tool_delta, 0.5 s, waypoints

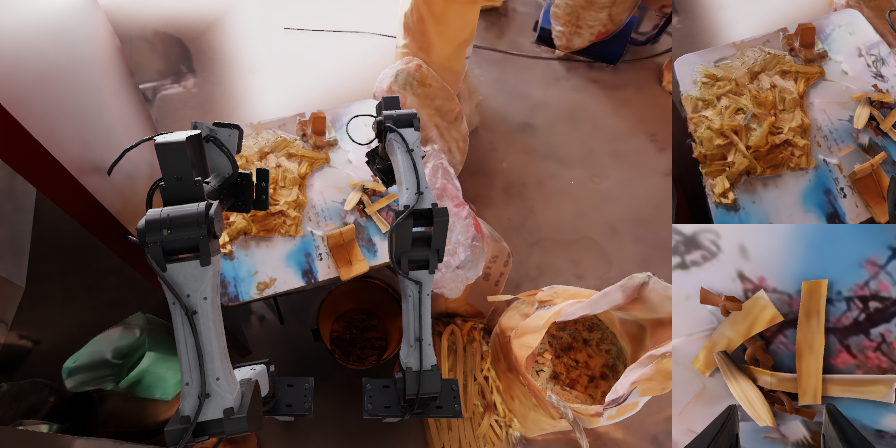R 118 868 605, -2 99 15, 58 14 -81, 39. L -174 575 409, 8 63 77, 99 1 -11, 98. Camera 974, 0 88 48, 100 0 0

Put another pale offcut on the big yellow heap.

R500519536487493500501 L500499499500499499500
